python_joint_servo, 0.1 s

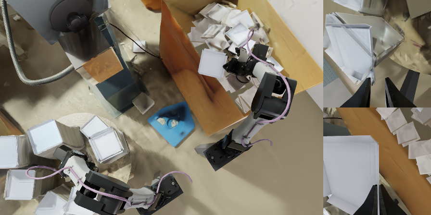R joints -49 113 59 -21 -34 1, 317 -408 264, 56 20 -80, -54 -65 -54, 2. L joints 31 114 65 -49 -32 -14, 211 424 269, -38 39 -84, 58 -61 -54, 17. Camera 146 71 1319, 16 -10 -98, -54 -84 0
right.servo_j([-0.853, 1.974, 1.033, -0.363, -0.588, 0.017])
right.gripper.move(0.002)
left.servo_j([0.544, 1.992, 1.129, -0.851, -0.555, -0.252])
left.gripper.move(0.017)

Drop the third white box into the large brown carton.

right.servo_j([-0.914, 2.087, 1.158, -0.419, -0.575, -0.011])
right.gripper.move(0.000)
left.servo_j([0.549, 2.011, 1.135, -0.847, -0.594, -0.264])
left.gripper.move(0.016)
